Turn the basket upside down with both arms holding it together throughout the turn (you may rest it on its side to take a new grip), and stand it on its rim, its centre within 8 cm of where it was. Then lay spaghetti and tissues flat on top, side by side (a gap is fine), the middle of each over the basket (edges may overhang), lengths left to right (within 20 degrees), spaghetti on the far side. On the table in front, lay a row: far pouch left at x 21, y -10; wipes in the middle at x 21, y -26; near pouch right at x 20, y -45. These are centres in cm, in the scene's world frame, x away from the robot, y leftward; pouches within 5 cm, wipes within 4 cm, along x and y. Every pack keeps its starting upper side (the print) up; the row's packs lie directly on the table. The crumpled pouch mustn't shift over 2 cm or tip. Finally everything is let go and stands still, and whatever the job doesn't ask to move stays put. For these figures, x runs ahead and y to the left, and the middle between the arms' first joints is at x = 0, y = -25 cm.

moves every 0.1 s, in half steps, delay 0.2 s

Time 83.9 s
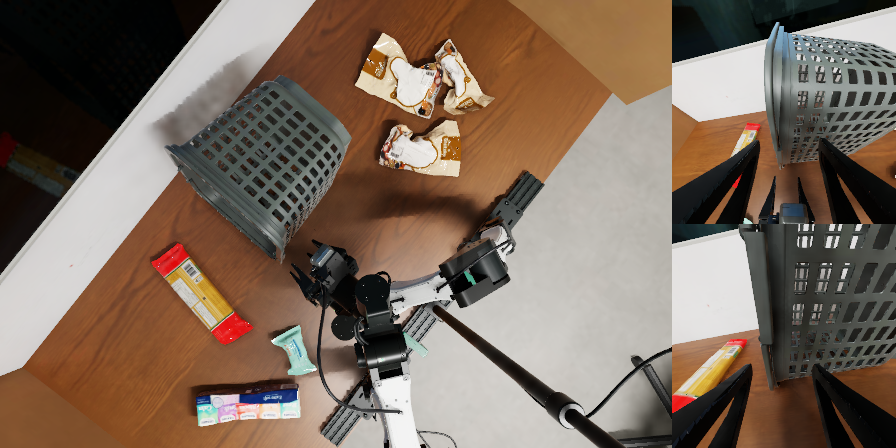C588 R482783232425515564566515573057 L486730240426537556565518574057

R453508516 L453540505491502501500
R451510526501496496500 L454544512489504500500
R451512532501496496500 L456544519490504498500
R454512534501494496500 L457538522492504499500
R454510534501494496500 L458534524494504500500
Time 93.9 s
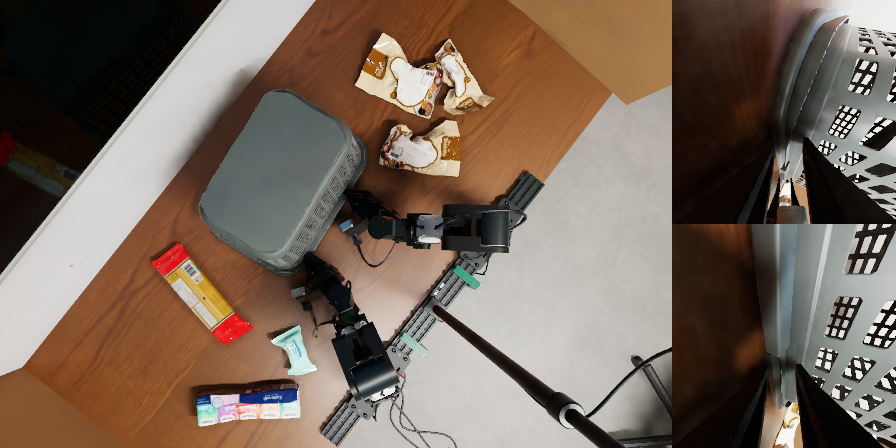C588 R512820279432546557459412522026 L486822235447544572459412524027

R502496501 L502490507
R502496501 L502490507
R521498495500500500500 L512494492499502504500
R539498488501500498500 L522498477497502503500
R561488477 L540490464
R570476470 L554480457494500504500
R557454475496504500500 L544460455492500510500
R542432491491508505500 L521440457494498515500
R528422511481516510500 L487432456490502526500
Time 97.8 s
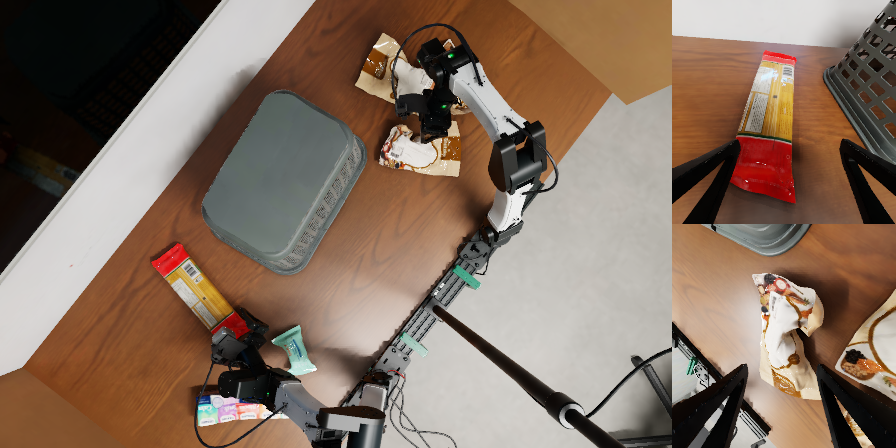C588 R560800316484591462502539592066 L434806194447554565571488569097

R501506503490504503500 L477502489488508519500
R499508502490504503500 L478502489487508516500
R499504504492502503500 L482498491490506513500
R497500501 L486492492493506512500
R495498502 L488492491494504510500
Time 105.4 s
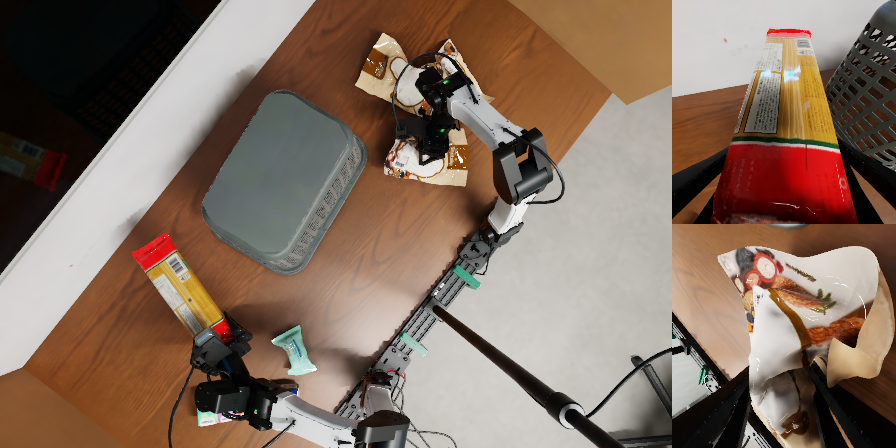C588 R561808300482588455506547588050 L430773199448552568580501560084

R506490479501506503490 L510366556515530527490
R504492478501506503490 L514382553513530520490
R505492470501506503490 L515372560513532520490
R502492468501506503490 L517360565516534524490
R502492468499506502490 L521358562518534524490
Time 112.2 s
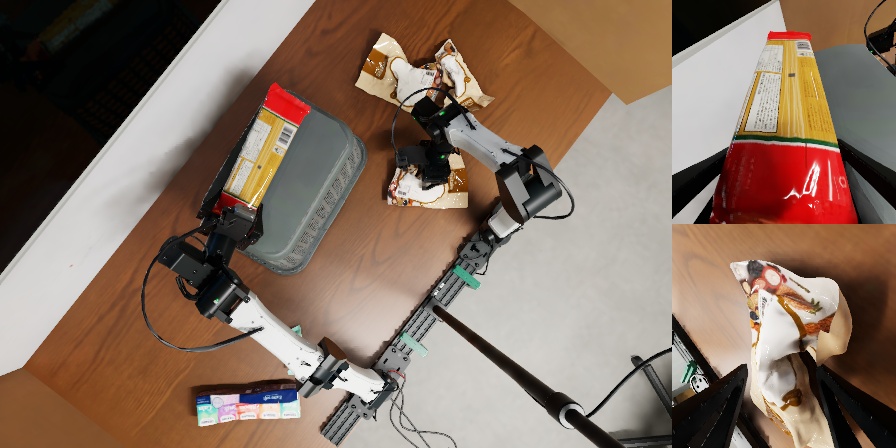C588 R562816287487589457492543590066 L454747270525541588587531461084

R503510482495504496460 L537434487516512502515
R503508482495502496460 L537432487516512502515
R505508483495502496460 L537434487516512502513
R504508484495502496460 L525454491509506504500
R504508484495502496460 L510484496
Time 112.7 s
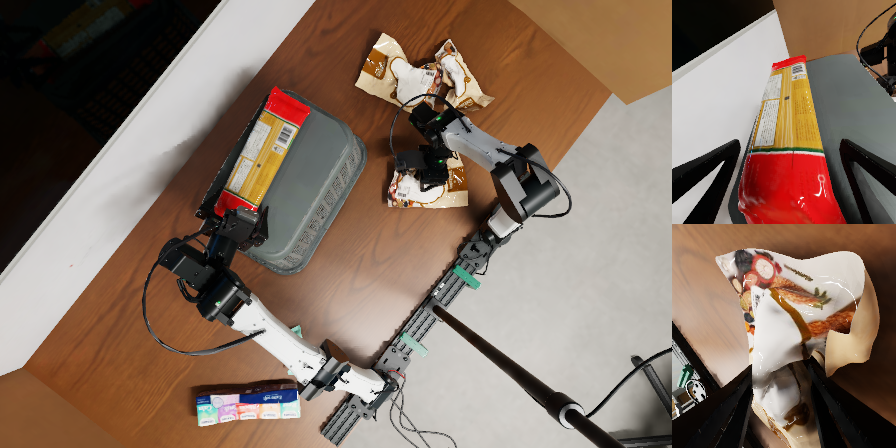C588 R562817285487589456493544590049 L458740269528535589585534460097

R504508484 L503504499
R504508484 L501504498
R504508484 L500506500
R503504486 L500488496499498502500
R501500487498502499490 L497472490501498503500
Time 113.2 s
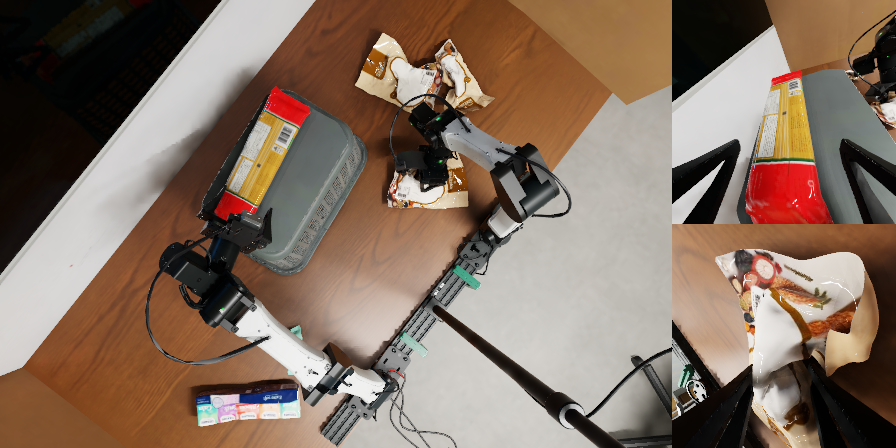C588 R563818285488589455494544590049 L459738269530533590584535459097

R499496491 L495454474504498501500
R498492493 L488454461504498500500
R496488494500500500490 L480468447503496497500
R495486496 L467478436504494495500
R491484501503500503490 L469486432502492494500
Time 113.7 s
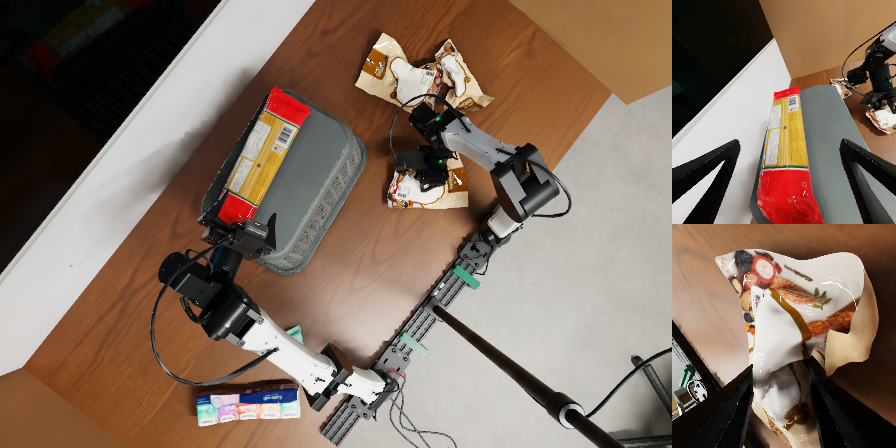C588 R563818284488588455494545589048 L462724264530529591583540460097

R490480504505502504490 L490484421497484492500
R486476507507502505490 L509486413491478490500
R486474509506502507490 L513488423490478492500
R484470513508500507490 L518504428485472490500
R482468512510500508490 L518532432481466484500
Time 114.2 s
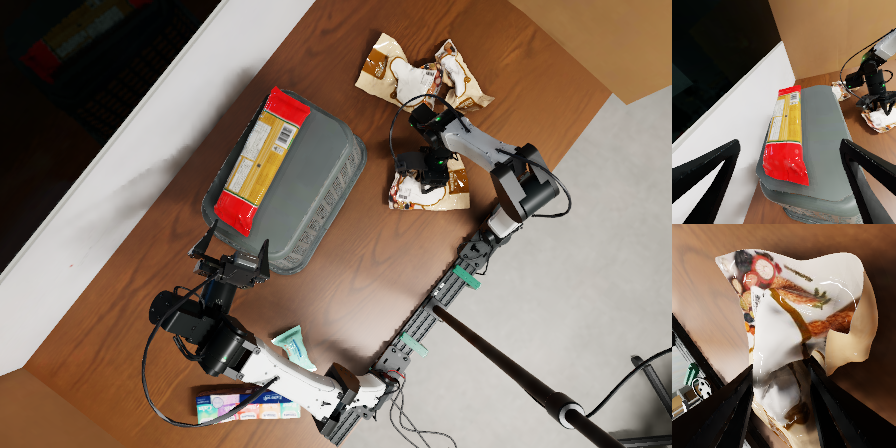C588 R563817284489588454495546589048 L461719249524527593587536467097

R484470513510500508490 L509544444479466481500
R486468509508500507490 L508550441479464481500
R486466507506500507490 L509560435480462479500
R486466507506500507490 L506564436480462479500
R486464507508502507490 L501568432483460478500
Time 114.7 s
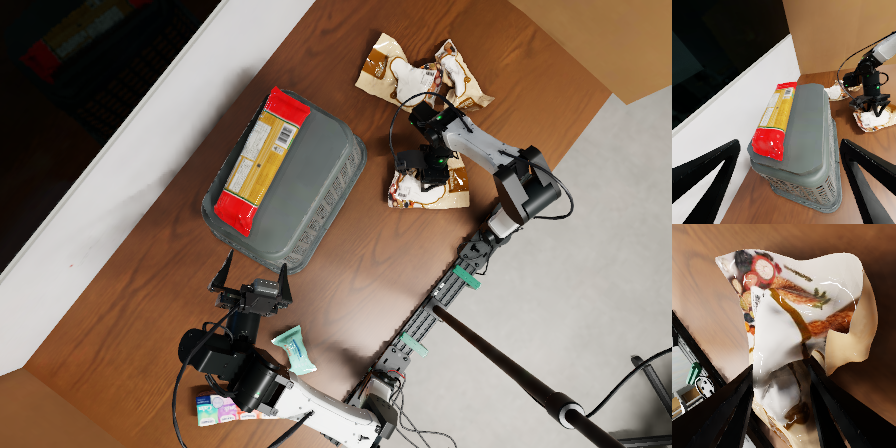C588 R563814285488588455494545589048 L468722237511532594593530479097

R485462505508502507490 L497574430483458478500
R485460505508502507490 L496582428484456476500
R483460504506504507490 L490582427485456477500
R482458502506506507490 L484584425487454478500
R481460499506506507490 L479582427487456478500
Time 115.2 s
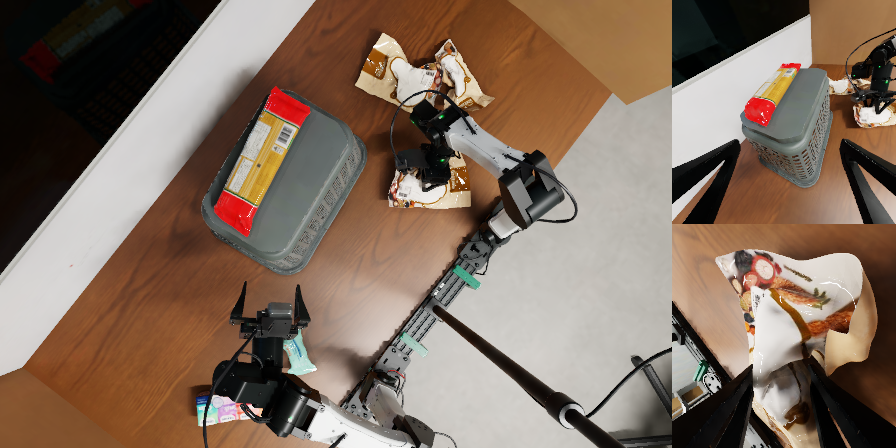C588 R562810285488589455495544590048 L472730223495536593598521497097

R481462495506508507490 L476584426489456479500
R480466492504510506490 L472584424491456479500
R481470488502510505490 L473582427491458479500
R484476485502510505490 L471580426493456480500
R488480482500512504490 L468578423495456481500
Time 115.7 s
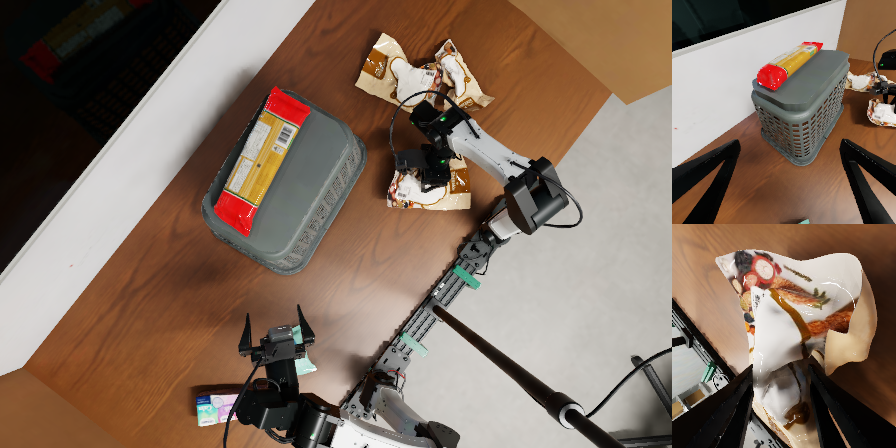C588 R561807283487589457498543590048 L470741209476539589597513520097

R491484479499512504490 L471576426495458481500
R492490476499512504490 L470576424495458479500
R491494475499512504490 L471576422497456480500
R489494479499510504490 L472574424497458481500
R489494479499512504490 L474574423497458480500
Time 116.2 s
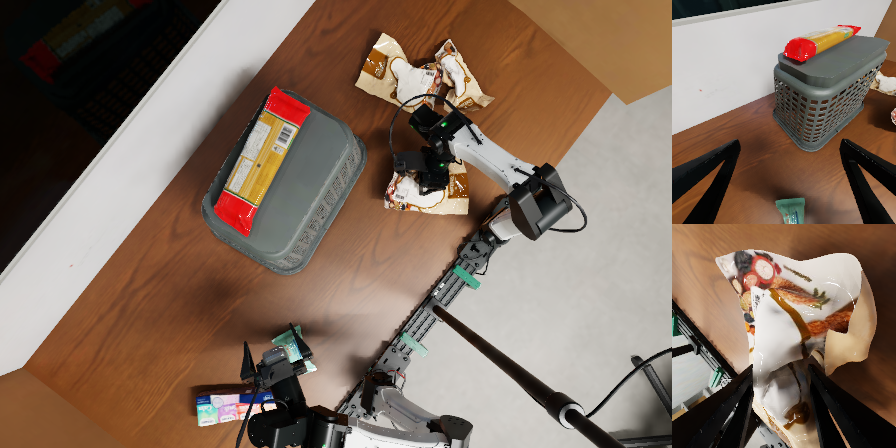C588 R560805281484589458503543590048 L466750195458540581590508543097

R488494480499512504490 L475574417499458480500
R488494480500512504490 L477574422499460480500
R487496480500512504490 L480576421499458480500
R487498478499512502490 L480578419500456478500
R488496480499512502490 L484574427500460478500
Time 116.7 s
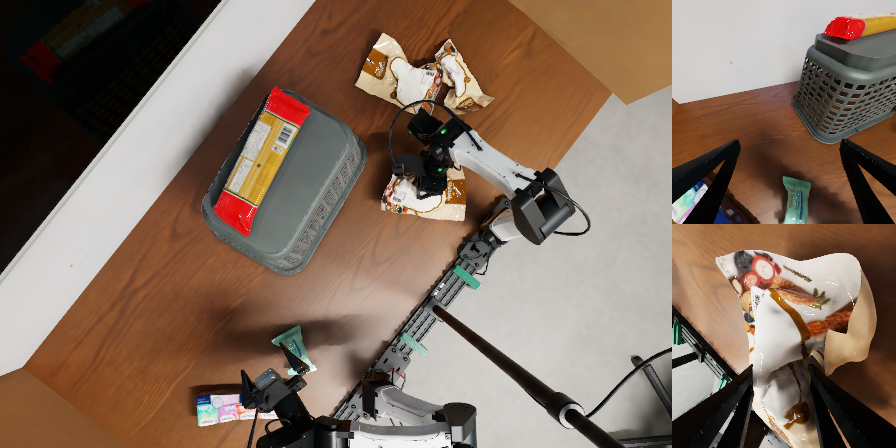C588 R558806279482589459508543590048 L462758181443541571578502562097

R488500480499514504490 L488580427499456476500
R487504480499514504490 L490586423497452475500
R490502481499512504490 L493574437495458479500
R490508483499510504490 L495576436495456479500
R489514485499510504490 L500582429495450479500
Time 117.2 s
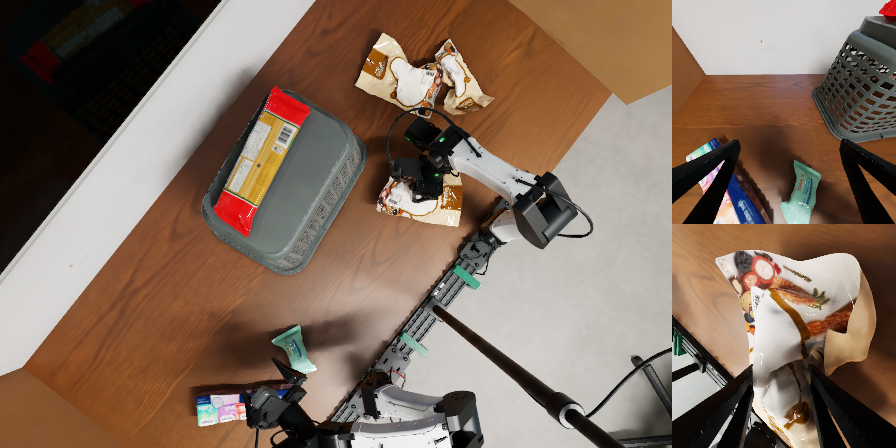C588 R556808276480590460514543589048 L459768169431546556562496579097

R491520486497510503490 L504592418497440475500
R494522487497508503490 L506596414497436475500
R496524488495506502490 L507596412499434476500
R497524486496504500490 L511596412499434476500
R499518487 L512580432500448478500
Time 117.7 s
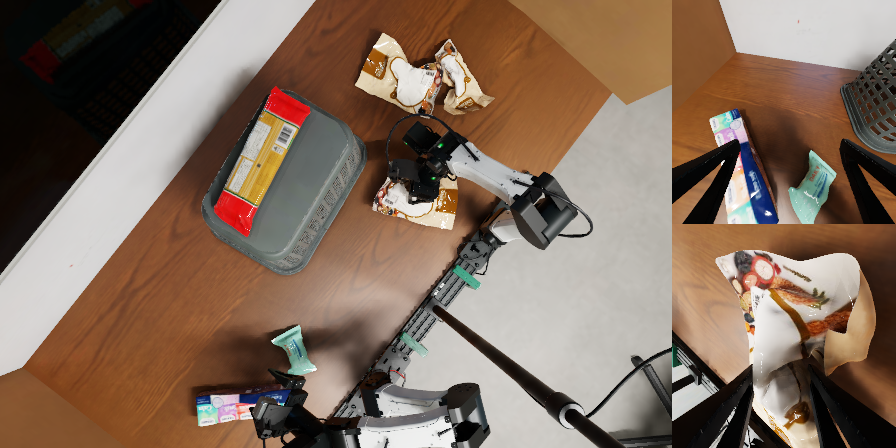C588 R554812276476590463517541589048 L459778158421550535537495593097

R501514487 L512576436498452482500
R500512489 L513574441498456484500
R501514487 L516578442498458482500
R501512487 L517572446498460482500
R501510487 L514564454498466484500
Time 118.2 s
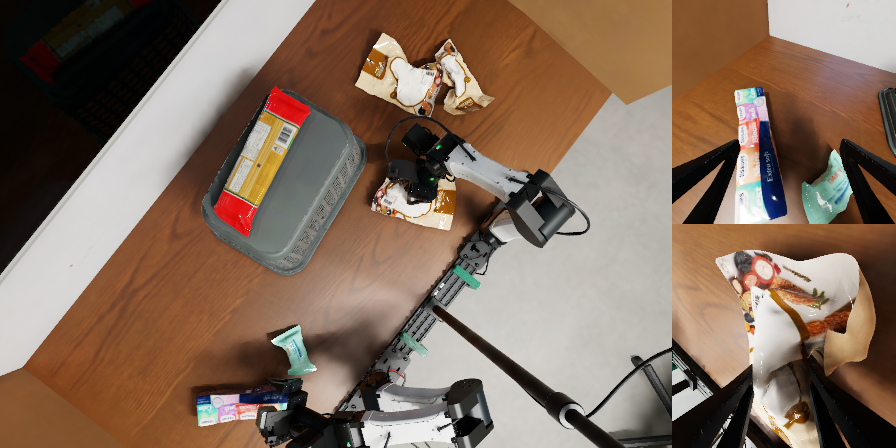C588 R554815276476590463518542589048 L460787149418554516514493599097

R501508487 L514562460499470487500
R501508487 L513560467499476487500
R501508487 L515562472500478485500
R500508489 L515558474500480485500
R500508489 L515558474500480485500
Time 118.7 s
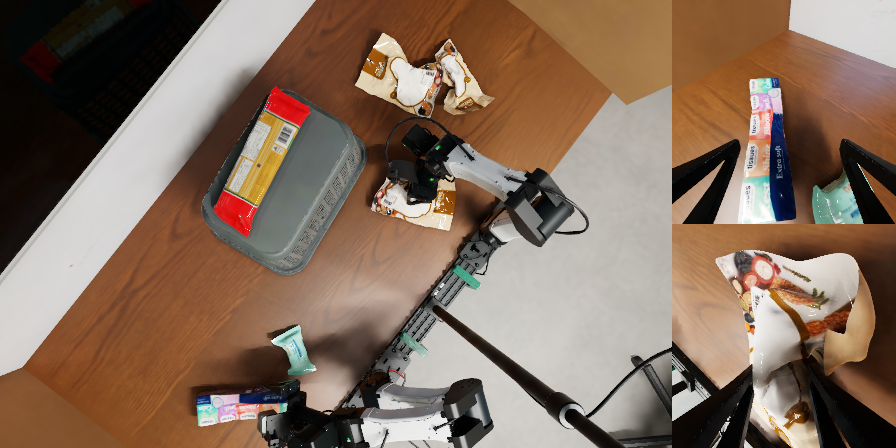C588 R554816276476590463518542589048 L460791145417555507503493600097

R501508487 L517556474499482487500
R501506487 L518552477499484487500
R501506487 L518548481499486487500
R500504489 L516542482499486487500
R500504489 L516542482499488487500
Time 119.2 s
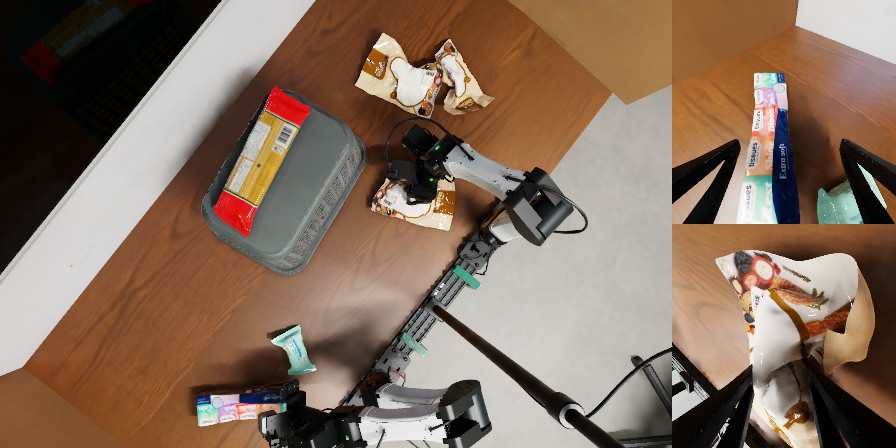C588 R554816276476590463518542589048 L460794143417555504500492600097

R500504489 L516542482499488487500
R500504489 L516540482498488488500
R500504489 L515538484498490488500
R500502489 L517538485498490488500
R499502491 L517540485496490488500
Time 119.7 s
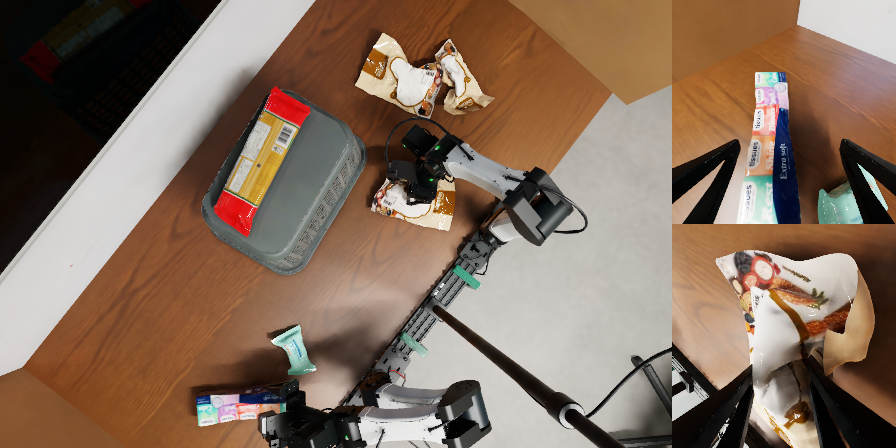C588 R554817276476589462518542589048 L460794143417556503499492600097

R500500496 L517540485496488488500
L517540483496488488500
L517540483498488488500
L517538485498490488500
L517538485498490488500
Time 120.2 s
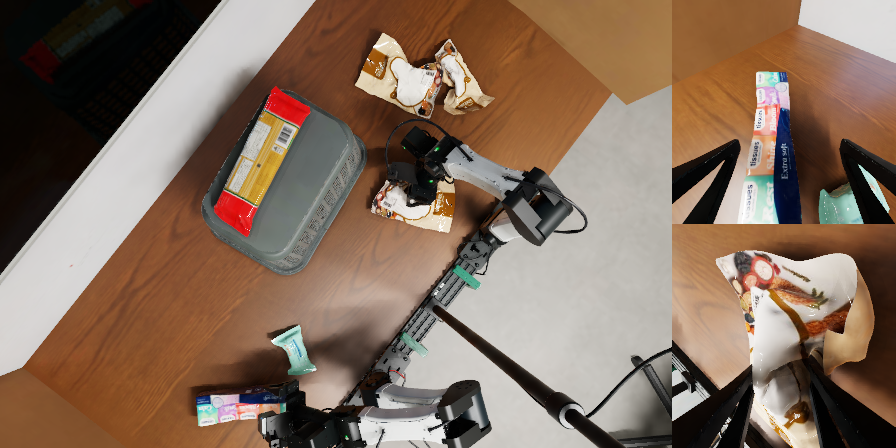C588 R554817275476589461518543588048 L460794143417556503498493600097

L517536485498490488500
L515536484498490488500
L515536484498490488500
L517536485498490488500
L517536485498490488500
L517536485498490488500
L516536487498490488500
L516536487498490488500
L513532488497492490500
L511530487499492491500
L513528490499492491500
L513528490499494491500
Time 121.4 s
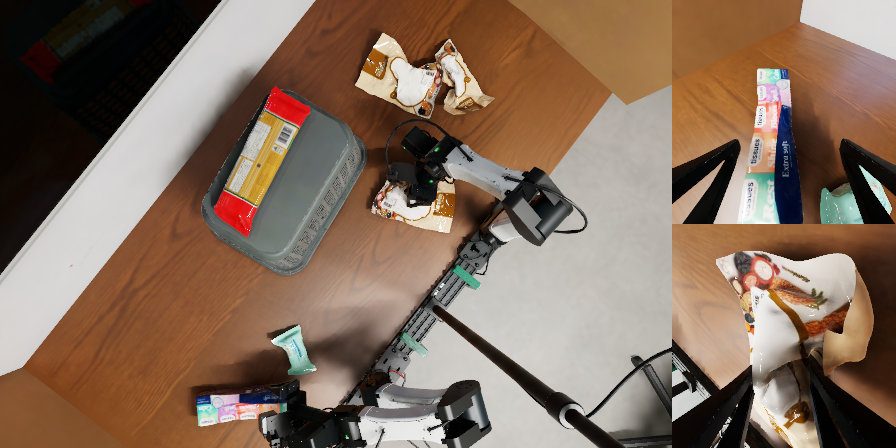C588 R554817275476589461519544588047 L461795142418557502497493600097

L511526489499492491500
L526532482494490487500
L540536475488488482500
L546548466485486479500
L541558460483484478500
L528576468487488480500
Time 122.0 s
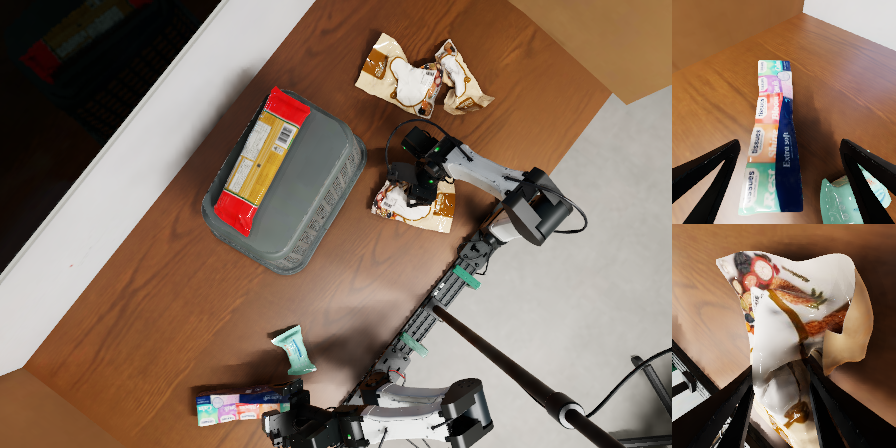C588 R554817275476589461519544588047 L464797141420560499494495600097

L514582475490490483500
L503586482493494484500
L503592486495494485500
L508582490497496486500
L516574493497494486500
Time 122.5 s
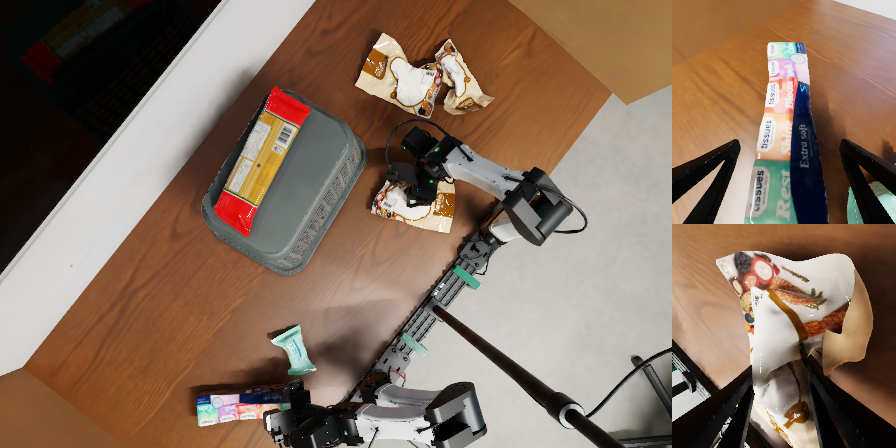C588 R554817275476589461519544588047 L463808138423563493491499600097

L518550492496494488500
L522538494496496488500
R499500502500500500520 L519526495497496490460
R500500500500500500520 L517524494497496492460
R500500500500500500516 L517524494497496492460
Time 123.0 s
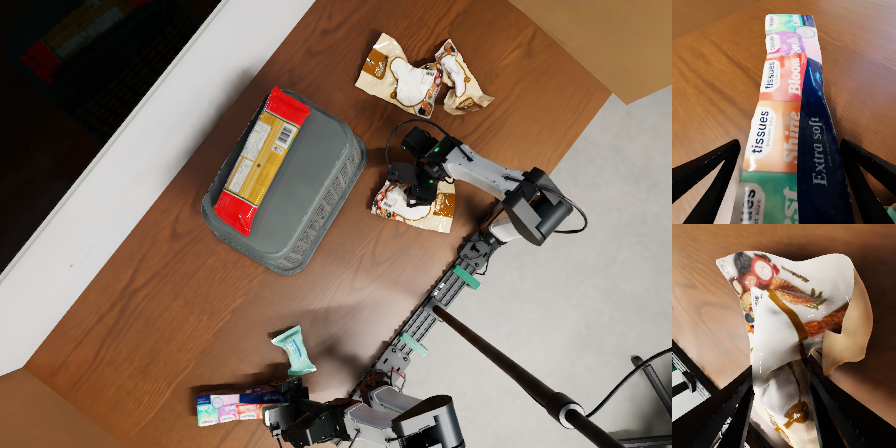C588 R554817274476589461519544588049 L463814138424565493490499600077

L517524494497496490460
L517524494497496490460
L517524494497496490460
L517524494497496490490
L517524494497496490490
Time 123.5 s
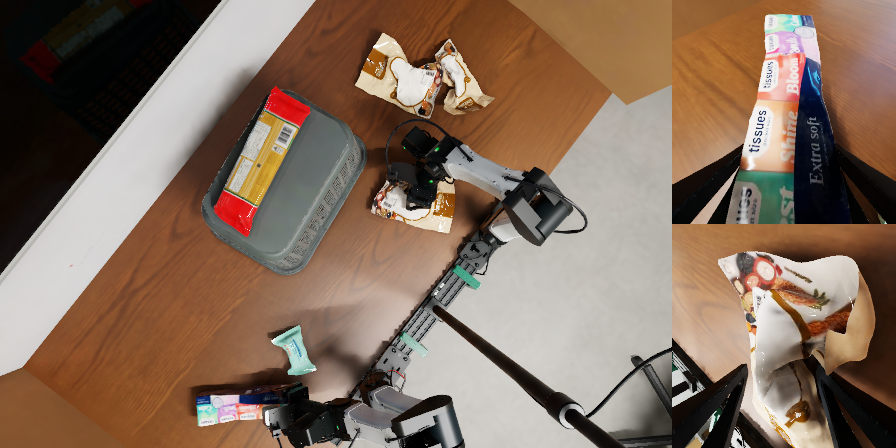C588 R554817274476589461518544588066 L463814138424565493491499600067

R496488509503500503500 L510508491495496496490
R493478517 L502490490496496500490
R492464527506500507500 L490468487493496506490
R490452537510500508500 L477446487491498512490
R494438547511502511500 L470418484490500515490
R504432551512504509500 L465390484491504518490
R510438558511512511500 L468368488488516519490
R511446560512520513500 L473360492488528519490
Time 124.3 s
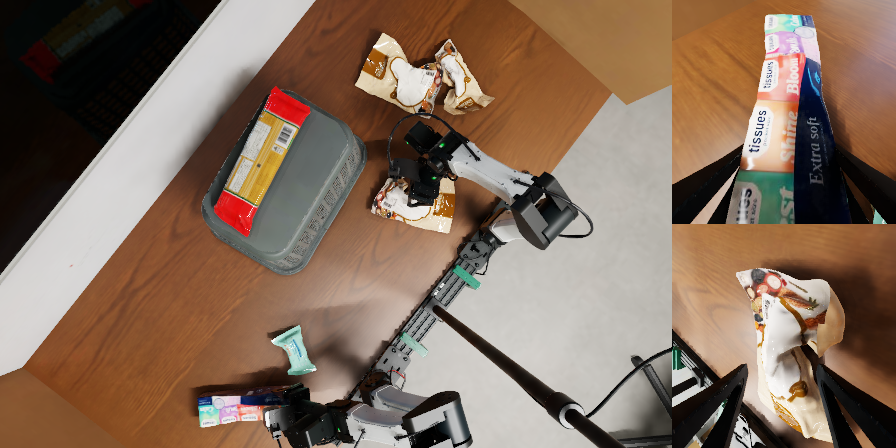C588 R555809277474589463520543588066 L464810137426567492490501600067

R508462550509516510500 L478384496489528517490
R508476540507520509500 L485388511489536517490
R510490534505524509500 L493386523492544516490
R511494526503522508500 L491392522493540519490
R513502522500526506500 L486382531492544525490
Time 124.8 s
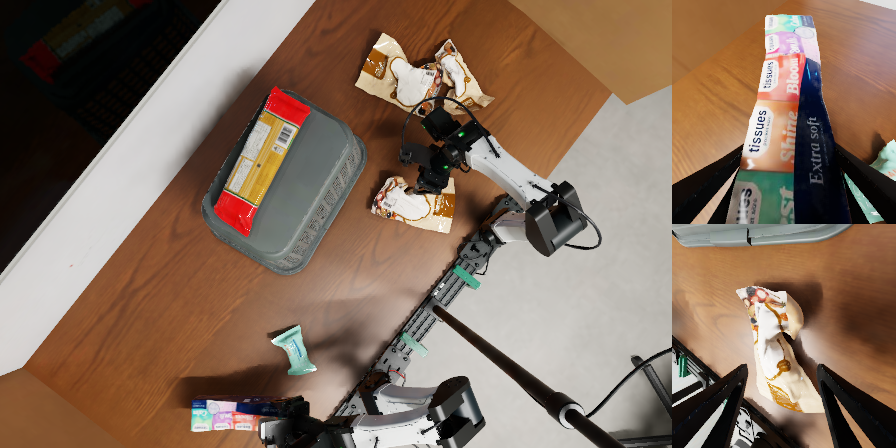C588 R557803286464589472528539588066 L465795137428569502504502600067

R511504526500528506500 L494384543496548522490
R512502524500526506500 L495394541496542522490
R512500524500528506500 L491394550497544523490
R512502529501532509500 L495400562501546520490
R512502524499528508500 L492412557502542518490
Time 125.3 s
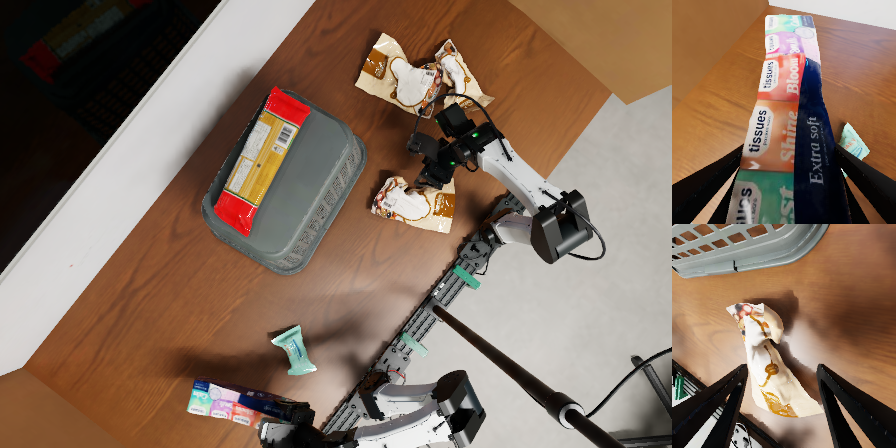C588 R559803290455587481539538584066 L466781143428567518527503596067

R513502522497528507489 L490412563503542519490
R510502523499528508489 L494410571505544515490
R511502521499526508494 L495412567507542516490
R513502522499528508500 L494408569506542517490
R514504525499530508500 L497408574507544516490
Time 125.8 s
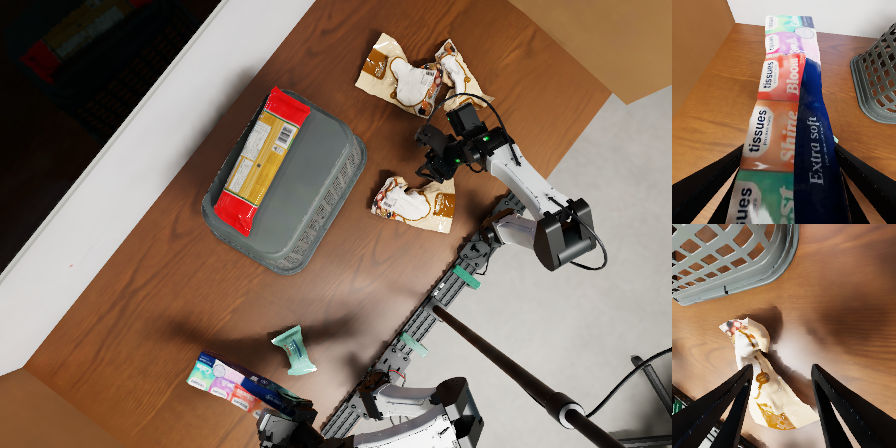C588 R560803295447585492550538578055 L466770154435567536548500588067

R515504523497528507500 L497412572507542516490
R515504523497528507500 L497410572509542516490
R514504525498530510500 L498410575509542516490
R513502522499528508500 L497416572511540515490
R513502522497530507500 L499414573511540515490
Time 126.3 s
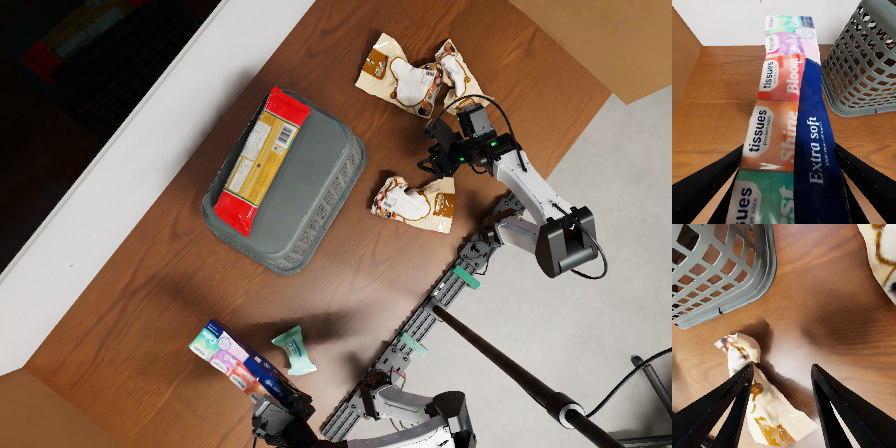C588 R562804300441581504560540570055 L466759166445566552567498574067

R514504525497530507500 L500414577512542513490
R515506523497530507500 L500416571512540513490
R515506523498530506500 L501418574514540514490
R516506524500532506500 L503418579514542514490
R518506524498530506500 L503422574514540514490
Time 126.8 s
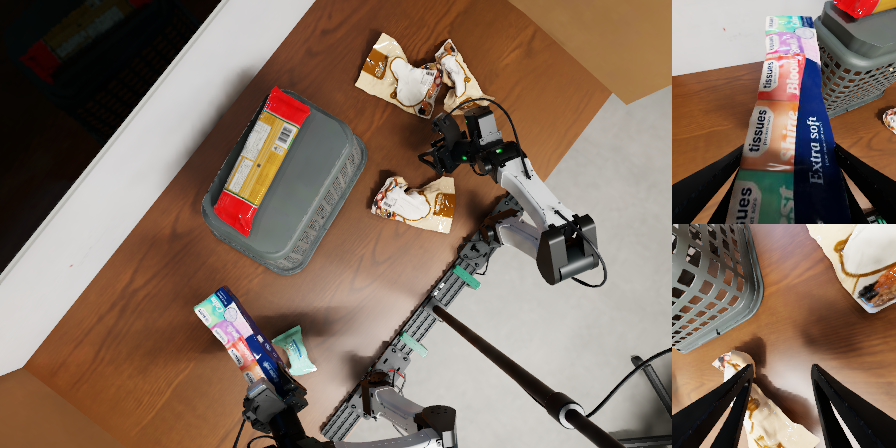C588 R562803304437576516567542561055 L465748179458564564582497557067

R522510526498532506500 L504422577515540512490
R522510530500534504500 L507424580515542512490
R521512528499532504500 L508428576515540510490
R522512530497534503500 L510432579515540510490
R525514534497538503500 L512432584517542511490
